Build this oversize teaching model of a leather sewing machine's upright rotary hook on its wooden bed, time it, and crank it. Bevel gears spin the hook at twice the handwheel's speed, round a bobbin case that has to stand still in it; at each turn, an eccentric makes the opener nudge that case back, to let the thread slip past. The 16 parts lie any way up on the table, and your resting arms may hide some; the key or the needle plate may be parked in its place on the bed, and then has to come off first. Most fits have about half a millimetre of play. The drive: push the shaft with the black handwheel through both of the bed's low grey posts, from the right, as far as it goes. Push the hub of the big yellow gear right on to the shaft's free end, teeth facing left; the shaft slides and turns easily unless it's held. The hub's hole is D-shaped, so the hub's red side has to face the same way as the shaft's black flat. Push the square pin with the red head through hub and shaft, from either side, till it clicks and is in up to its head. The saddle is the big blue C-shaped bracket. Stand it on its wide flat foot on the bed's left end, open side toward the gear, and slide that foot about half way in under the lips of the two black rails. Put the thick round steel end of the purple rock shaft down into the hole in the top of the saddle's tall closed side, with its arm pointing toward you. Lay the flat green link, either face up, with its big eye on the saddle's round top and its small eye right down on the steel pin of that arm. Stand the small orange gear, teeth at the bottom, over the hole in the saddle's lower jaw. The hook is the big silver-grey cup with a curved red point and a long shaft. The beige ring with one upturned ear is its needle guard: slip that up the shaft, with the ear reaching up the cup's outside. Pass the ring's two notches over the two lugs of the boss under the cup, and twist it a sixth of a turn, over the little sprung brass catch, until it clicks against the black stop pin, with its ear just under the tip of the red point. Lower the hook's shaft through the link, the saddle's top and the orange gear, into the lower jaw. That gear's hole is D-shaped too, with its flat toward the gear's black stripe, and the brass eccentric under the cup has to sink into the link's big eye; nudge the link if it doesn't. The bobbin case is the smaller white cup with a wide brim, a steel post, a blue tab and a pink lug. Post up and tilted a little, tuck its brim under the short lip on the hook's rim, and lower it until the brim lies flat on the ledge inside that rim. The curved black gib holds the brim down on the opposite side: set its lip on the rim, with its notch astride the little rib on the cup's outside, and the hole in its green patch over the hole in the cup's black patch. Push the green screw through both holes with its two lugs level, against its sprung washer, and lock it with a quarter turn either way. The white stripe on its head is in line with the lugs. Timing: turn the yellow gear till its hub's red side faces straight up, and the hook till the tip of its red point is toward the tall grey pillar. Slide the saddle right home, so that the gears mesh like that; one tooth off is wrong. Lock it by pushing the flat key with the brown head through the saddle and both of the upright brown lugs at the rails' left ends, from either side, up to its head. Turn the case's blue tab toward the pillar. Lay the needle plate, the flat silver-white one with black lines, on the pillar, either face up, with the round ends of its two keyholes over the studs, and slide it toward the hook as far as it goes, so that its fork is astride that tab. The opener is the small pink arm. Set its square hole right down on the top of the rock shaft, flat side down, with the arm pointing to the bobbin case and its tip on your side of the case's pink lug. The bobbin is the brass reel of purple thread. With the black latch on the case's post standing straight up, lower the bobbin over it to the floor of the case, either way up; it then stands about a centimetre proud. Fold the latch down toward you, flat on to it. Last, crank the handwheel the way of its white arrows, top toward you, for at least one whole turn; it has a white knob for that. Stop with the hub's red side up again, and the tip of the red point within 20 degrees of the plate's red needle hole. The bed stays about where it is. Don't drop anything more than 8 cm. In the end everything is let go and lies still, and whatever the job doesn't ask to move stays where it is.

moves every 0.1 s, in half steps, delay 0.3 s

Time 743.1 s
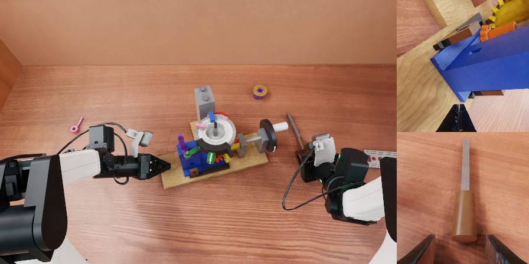C560 R569685340480552583597500524041 L471674325584550521554425461000

R496512506
R498512500
R498512496
R498512496
R498512496
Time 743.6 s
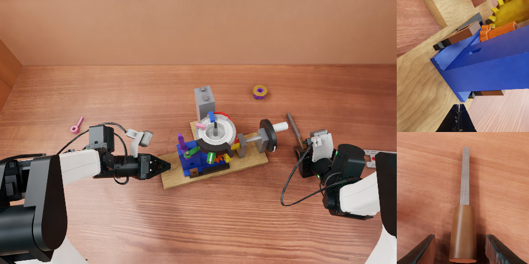C560 R568685343479551584597500524041 L471674325584550521554425461000

R498512496
R498512494
R498512494
R498512494
R498512494
R498512494
R498512494
R498512494
R500512494
R499512492
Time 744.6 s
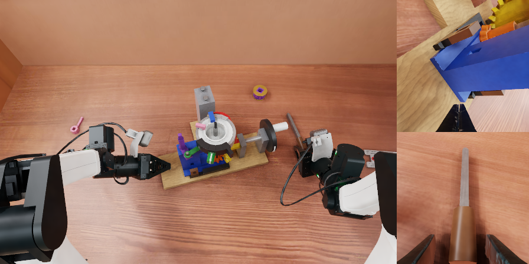C560 R568685343480551584597500523041 L471674325584550521554425461000

R499510492
R499512492
R499512492
R499512492
R499512492
R499512492
R499510492
R499510492
R499510492
R499510492
R499510492
R499510492
R499510492
R499510492
R499510492
R499510492
R499510492
R499510492
R499510492
R499510492
R499510492
R499510492
R499512492
R499510492
R499510492
R499510492
R499510492
R499510492496500498460
R499510492496500498460
R505510492496502498482
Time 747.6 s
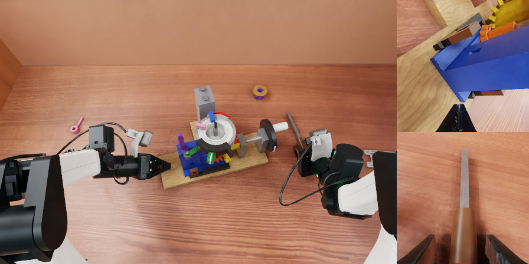C560 R568685343480550584597500523030 L471674325584550521554425461000

R505510492496502498483
R505510492496502498483
R505510492496502498483
R505510492
R505510492
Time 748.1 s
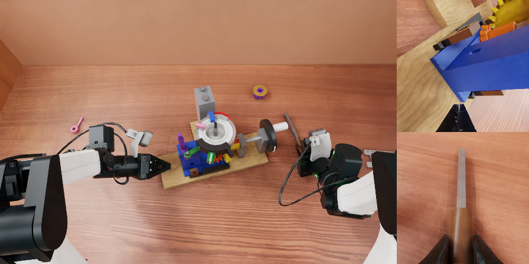C560 R567685343480550584597500523019 L471674325584550521554425461000

R505510492
R505510492
R505510492
R505510492
R505510492
R505510492
R507496491
R509482491
R510466493
R510454495
R508446497
R506438502506502498490
R505434482508502497490
R503428462508502495490
R498428442508500497490
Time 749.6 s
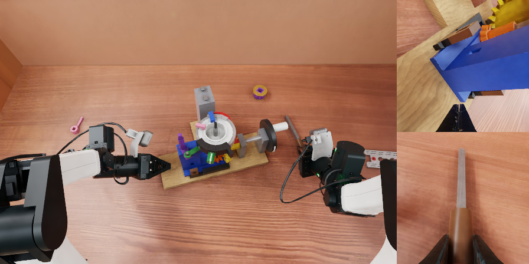C560 R568683341480557580597503522019 L471674325584550521554425461000

R498430434510500497490
R497434430508500497490
R501448456510500497490
R503448458512500495490
R502452446508500495490
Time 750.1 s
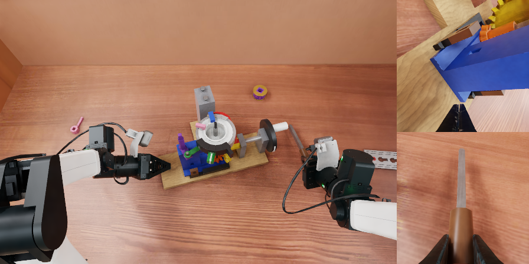C560 R567677327483562577598503520019 L471674325584550521554425461000

R499448426506500498490
R501448460512500497490
R497450460512498497490
R492460446506498498490
R489456429506498498490
